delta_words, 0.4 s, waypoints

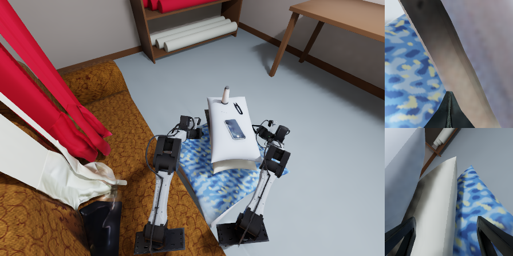R 418 924 726, -48 26 84, 68 72 16, 73. L 44 877 647, 65 63 42, 76 -51 -41, 0. Camera 1012, -2 78 62, 100 2 0

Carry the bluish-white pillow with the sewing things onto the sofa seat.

R left 10 up 10 away 4 tipright 1 close 1 L right 13 up 2 away 5 tipaway 0
